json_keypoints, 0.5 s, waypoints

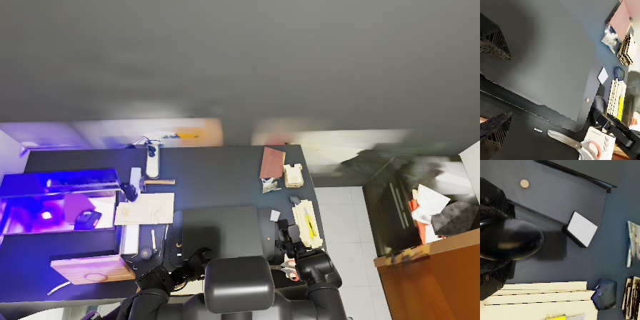R 311 -242 13, 46 11 -88, 22 -97 -1, 54. L 226 94 79, 38 -62 -69, -85 -53 1, 75. Camera 57 -10 1467, 43 -1 -90, -3 -100 0
{"right": {"points": [255.8, -255.5, 118.7, 303.1, -206.1, 13.4, 319.6, -278.3, 12.9]}, "left": {"points": [180.5, 167.9, 162.1, 185.3, 68.9, 79.4, 266.2, 119.1, 78.8]}}

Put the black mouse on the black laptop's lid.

{"right": {"points": [256.1, -255.7, 119.0, 304.1, -212.7, 13.0, 318.0, -273.5, 13.0]}, "left": {"points": [184.9, 271.4, 190.2, 190.6, 171.8, 108.4, 271.5, 221.5, 108.5]}}
